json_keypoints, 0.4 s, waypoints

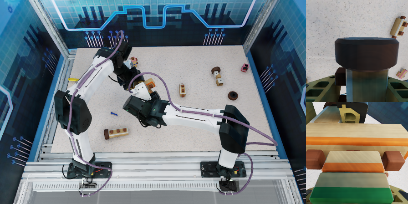R 285 23 193, 84 -1 -54, 26 -87 42, 31. L 356 84 183, 7 -42 -91, 26 -87 42, 42. Camera -165 -2 933, 49 1 -87, -1 -100 -2
{"right": {"points": [183.6, 23.7, 257.0, 278.1, 45.0, 181.7, 291.5, 0.6, 203.4]}, "left": {"points": [347.6, 134.1, 291.6, 364.0, 56.8, 196.1, 347.8, 110.8, 169.8]}}

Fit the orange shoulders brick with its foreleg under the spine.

{"right": {"points": [182.6, 20.0, 247.7, 276.1, 32.7, 171.3, 286.9, 1.6, 188.3]}, "left": {"points": [348.9, 133.2, 299.8, 365.0, 58.9, 203.7, 352.4, 101.2, 181.6]}}
